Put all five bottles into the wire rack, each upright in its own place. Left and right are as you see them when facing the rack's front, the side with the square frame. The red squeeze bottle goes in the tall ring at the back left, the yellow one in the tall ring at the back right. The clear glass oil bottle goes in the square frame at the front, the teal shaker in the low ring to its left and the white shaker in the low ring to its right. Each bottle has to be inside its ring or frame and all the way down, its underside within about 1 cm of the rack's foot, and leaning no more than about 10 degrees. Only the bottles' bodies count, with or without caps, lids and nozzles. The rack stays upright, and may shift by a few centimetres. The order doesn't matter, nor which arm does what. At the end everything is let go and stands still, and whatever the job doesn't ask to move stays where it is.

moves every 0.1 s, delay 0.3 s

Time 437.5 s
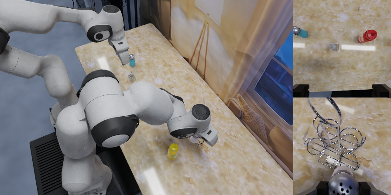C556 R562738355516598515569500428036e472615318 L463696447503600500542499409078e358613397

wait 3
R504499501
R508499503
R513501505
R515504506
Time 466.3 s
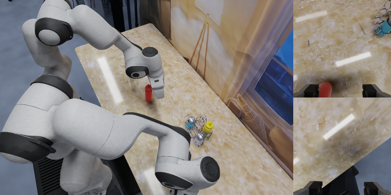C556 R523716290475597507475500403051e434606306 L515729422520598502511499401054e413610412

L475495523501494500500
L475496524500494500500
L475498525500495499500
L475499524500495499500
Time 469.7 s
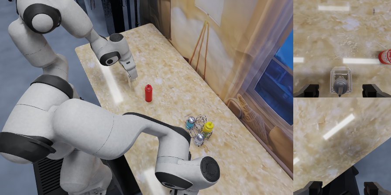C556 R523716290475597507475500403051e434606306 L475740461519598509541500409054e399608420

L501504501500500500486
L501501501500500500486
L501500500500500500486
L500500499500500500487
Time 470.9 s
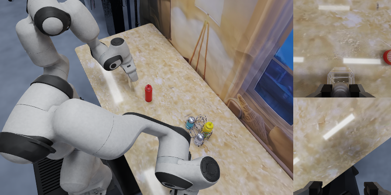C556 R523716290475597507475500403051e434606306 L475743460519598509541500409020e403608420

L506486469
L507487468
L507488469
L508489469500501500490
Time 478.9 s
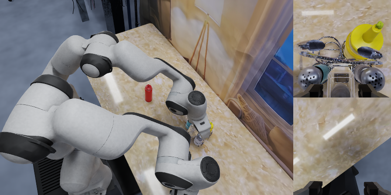C556 R523716290475597507475500403051e434606306 L564743369519598507534500406044e453641398

hold
hold
hold
L498489500
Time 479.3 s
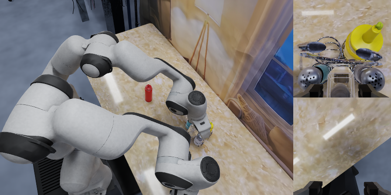C556 R523716290475597507475500403051e434606306 L564743369519598507534500406043e452640398

L496478500
L487466506499497503500
L479464511498494506500
L475475519497493507500
L475486521496493506500
L474496523495493506516
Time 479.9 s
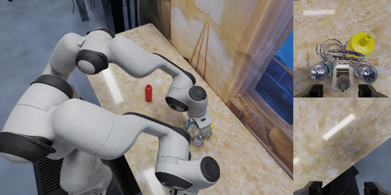C556 R523716290475597507475500403051e434606306 L560732372515599508539501408043e448635400

L474496524496494506516
L475494525496494507511
L475494524496494506500
L476496525495493506500
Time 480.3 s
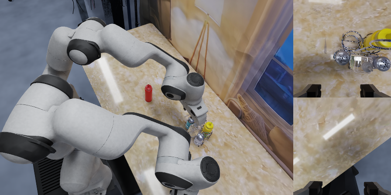C556 R523716290475597507475500403051e434606306 L550728381506600504548501412059e442627404

L476497525495493506500
L476497525495494506500
L477497525495494505500
L475497524495493505500
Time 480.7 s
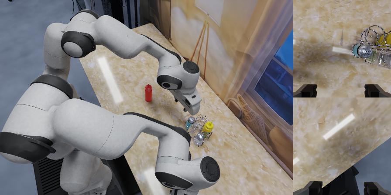C556 R523716290475597507475500403051e434606306 L541726392496600498557501418059e436623409

L475497524495493506500
L475498525495494506500
L476499525495494505500
L476499525495493504500
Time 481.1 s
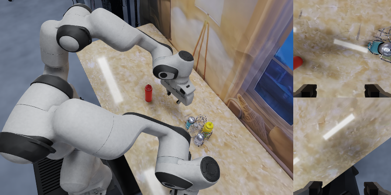C556 R523716290475597507475500403051e434606306 L531725403489599491565500424059e431619412

L475499524495493505500
L475499523494493505500
L475500524494493505500
L475500524494494504500
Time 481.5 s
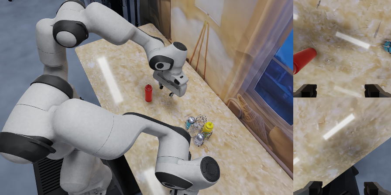C556 R523716290475597507475500403051e434606306 L522725414482597483572501431059e427616416

L476500522494494504500
L485499513496496502500
L488500511497497501500
L488500509497497502500
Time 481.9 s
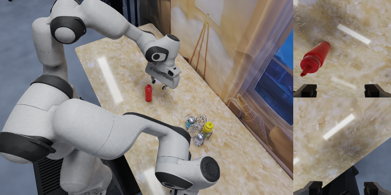C556 R523716290475597507475500403051e434606306 L512725424478594473578501438059e423615418

L485501512497496502500
L488501511497497501500
L491501506
L493501504499499501500
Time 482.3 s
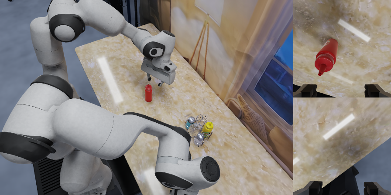C556 R523716290475597507475500403051e434606306 L508725429477592468581501442059e421614420

L493501505
L493501505
L493501505499499500500
L493501505
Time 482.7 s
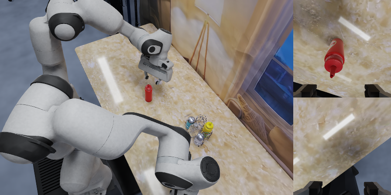C556 R523716290475597507475500403051e434606306 L505725432476591466582500443059e420614420

L495501503
L497500501
hold
hold
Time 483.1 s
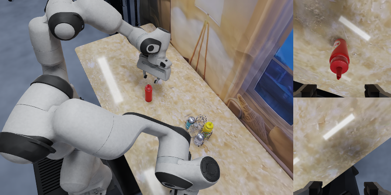C556 R523716290475597507475500403051e434606306 L503726434476591465583500444059e419613421

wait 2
L498510498
L497519497
L497528495
L498528495
L498523496
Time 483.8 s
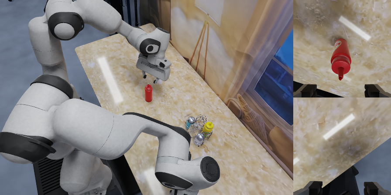C556 R523716290475597507475500403051e434606306 L502729433476591465583500444059e420614421

L498520496
L499514497500500500493
L500511497500500500493
L501505499500500500486
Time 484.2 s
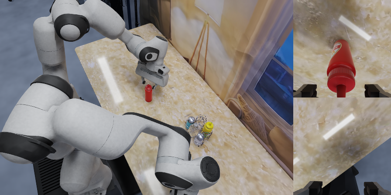C556 R523716290475597507475500403051e434606306 L501739432476591465583500444059e424616422

L500502500500500500486
L500500500500500500486
L500500500500500500486
L500500500500500500493
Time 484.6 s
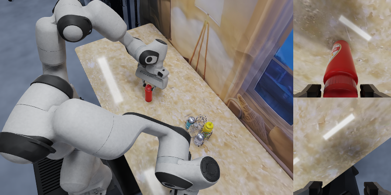C556 R523716290475597507475500403051e434606306 L501742431476591465583500444038e426617422

L500500500500500500493
L505493497500499500493
L511486493
L518480488499498500490
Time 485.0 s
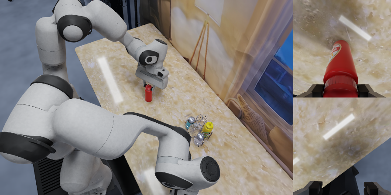C556 R523716290475597507475500403051e434606306 L501742431476591465583500444038e426617422

L522480486
L524483486500497501490
L525484485500497501490
L526485484500497500490
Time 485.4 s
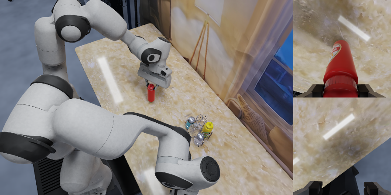C556 R523716290475597507475500403051e434606306 L507735427478591464584499446038e426616421

L526486485500497500490
L527487485500497501490
L528488484499497501490
L529490484499497501490
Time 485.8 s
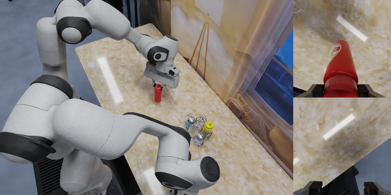C556 R523716290475597507475500403051e434606306 L517728421480591464586499450038e428618420

L528491484500497501490
L529492484500497501490
L529492484500497500490
L529493485500497500490
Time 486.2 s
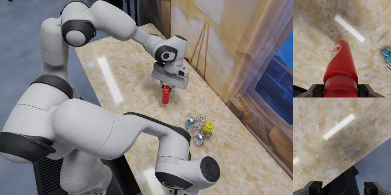C556 R523716290475597507475500403051e434606306 L528724414480591462588500453038e433621419

L529494484500497501490
L530494483500497501490
L530494484500497501490
L529494485500497500490
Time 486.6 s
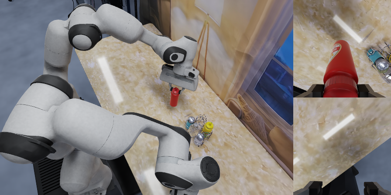C556 R523716290475597507475500403051e434606306 L540721407482591462590500457038e439625418

L529494485500497500490
L530494484500497501490
L528495484
L518496491500499501490
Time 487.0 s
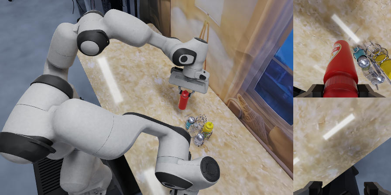C556 R523716290475597507475500403051e434606306 L552718400485591461592499462038e446632417

L514497493500498500490
L513496493
L516496490500498500490
L513499491
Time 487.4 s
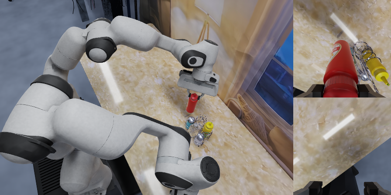C556 R523716290475597507475500403051e434606306 L560717396485590460593500464038e452639415

L507500497
L505499498
L505499497
L507499495
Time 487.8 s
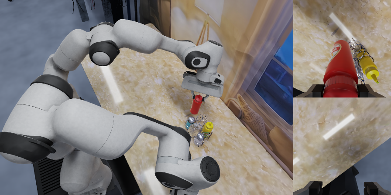C556 R523716290475597507475500403051e434606306 L565716392486590460594499466038e455642414

L507499496
L507499496
L506499496
L504500497
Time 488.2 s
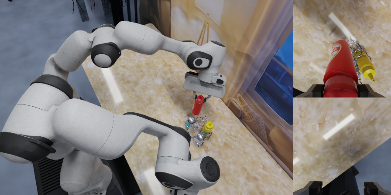C556 R523716290475597507475500403051e434606306 L567715391486590460594499466038e456645414

hold
hold
hold
hold
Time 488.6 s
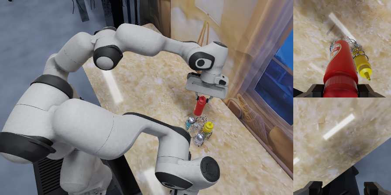C556 R523716290475597507475500403051e434606306 L569715390486590460594499466038e458647413

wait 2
L504500495
L507499490
L511500484
L512501482
L511503485
L509505488
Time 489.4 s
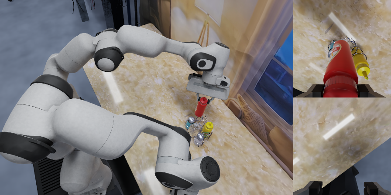C556 R523716290475597507475500403051e434606306 L571715386486590460594500466038e460651412

L505510493
L503513496
L501517498
L501518499
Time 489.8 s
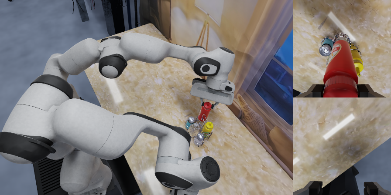C556 R523716290475597507475500403051e434606306 L574717381485590460594500466038e463657410

L500518499
L500517500
L500521500
L500524500
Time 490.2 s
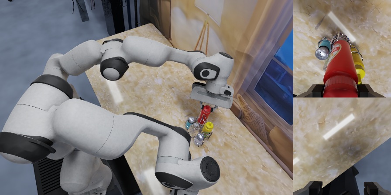C556 R523716290475597507475500403051e434606306 L575724380485590460594500466038e464660410

L500519500
L500514499
L500510499
L500513499
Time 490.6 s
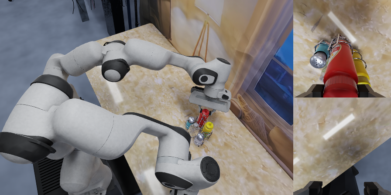C556 R523716290475597507475500403051e434606306 L575733381485590460594500466038e465662409

L501512500
L500508500
L500505500
L500506499
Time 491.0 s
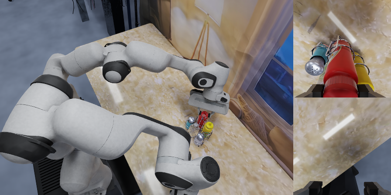C556 R523716290475597507475500403051e434606306 L574738381485590460594500466038e465664409

L500507499
L501508499
L501505500
hold
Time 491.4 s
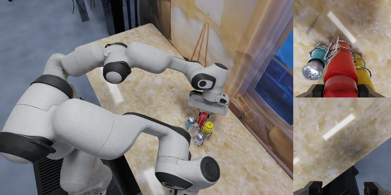C556 R523716290475597507475500403051e434606306 L574740381485590460594500466038e465665409

hold
hold
hold
hold
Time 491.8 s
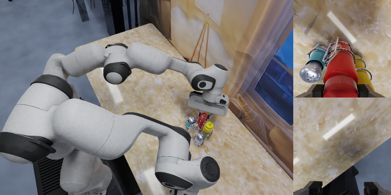C556 R523716290475597507475500403051e434606306 L575741380485590460594500466038e466666409

L500501500500499500514
L500501500500499500514
L499501500500500500513
L499498499
L500496500
L500498500
L499490502
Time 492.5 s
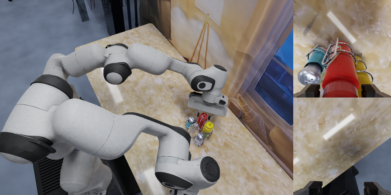C556 R523716290475597507475500403051e434606306 L575742380486590460594500466051e466666409

L499480504
L496464508
L493458509
L490456510
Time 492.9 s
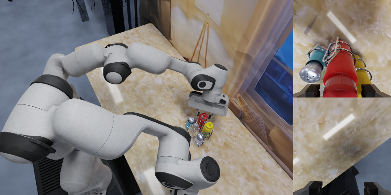C556 R523716290475597507475500403051e434606306 L575738381486590460594500466051e465663410

L489457510
L489463510
L490468509
L494485504
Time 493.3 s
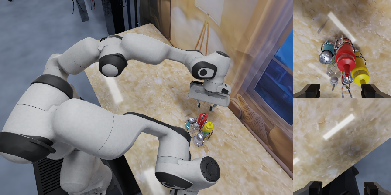C556 R523716290475597507475500403051e434606306 L572720385486590460594500466051e461654412

L497497500
L500504498
hold
hold
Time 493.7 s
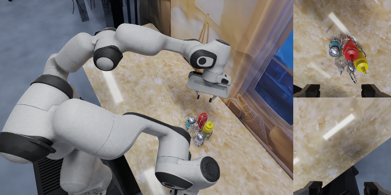C556 R523716290475597507475500403051e434606306 L569711387485590460594500466051e458647413

hold
hold
hold
hold
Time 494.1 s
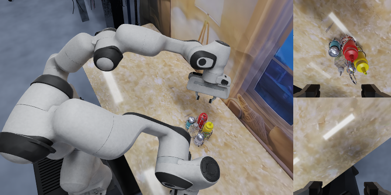C556 R523716290475597507475500403051e434606306 L569712387485590460594500466051e458648413

hold
hold
hold
hold
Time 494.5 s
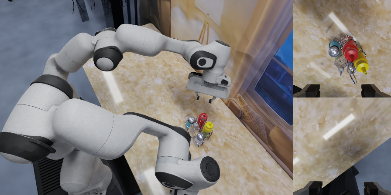C556 R523716290475597507475500403051e434606306 L569712387485590460594500466051e458648413

hold
hold
hold
hold
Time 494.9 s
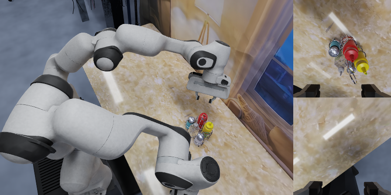C556 R523716290475597507475500403051e434606306 L569712387485590460594500466051e458648413

hold
hold
hold
hold
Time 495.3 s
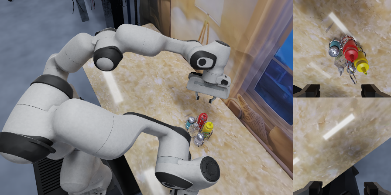C556 R523716290475597507475500403051e434606306 L569712387485590460594500466051e458648413

done
